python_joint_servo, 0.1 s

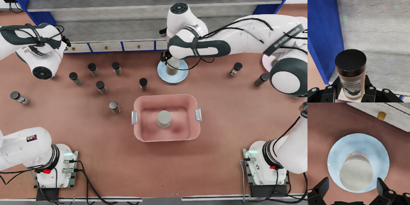R joints 28 33 15 -96 -9 126 23, 500 -82 123, -2 -1 -100, 41 -91 0, 89. L joints 19 3 -21 -140 155 153 -160, 598 524 196, 87 15 -48, 16 -99 -2, 43. Camera -88 27 1045, 35 0 -94, -1 -100 -1
right.servo_j([0.492, 0.569, 0.267, -1.676, -0.165, 2.197, 0.396])
right.gripper.move(0.089)
left.servo_j([0.337, 0.059, -0.372, -2.450, 2.697, 2.673, -2.794])
left.gripper.move(0.043)

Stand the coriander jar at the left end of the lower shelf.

right.servo_j([0.479, 0.572, 0.278, -1.694, -0.202, 2.231, 0.381])
left.servo_j([0.372, 0.201, -0.362, -2.289, 2.721, 2.727, -2.762])
left.gripper.move(0.003)
